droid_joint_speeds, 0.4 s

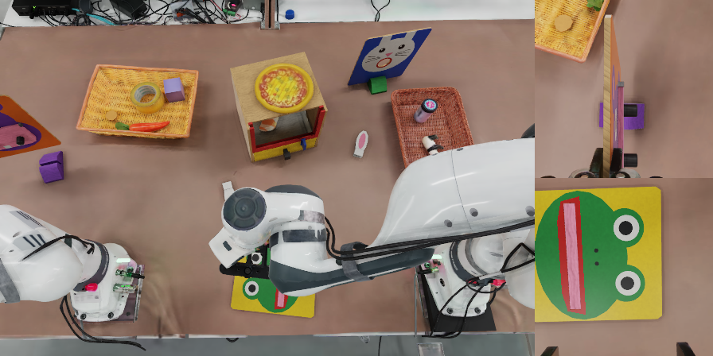R joints 76 12 10 -116 -4 128 -84, 37 58 202, 1 0 -100, 10 99 0, 84. L joints 144 42 -121 -126 27 99 85, 357 784 358, 3 -18 -98, -96 -27 2, 5. Camera -98 23 1034, 35 0 -94, -1 -100 -1

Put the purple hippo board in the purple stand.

[0.00, 0.00, 0.00, 0.00, 0.00, 0.00, 0.00, 0.00, -0.03, 0.07, 0.08, -0.07, 0.10, 0.06, -0.03, 1.00]
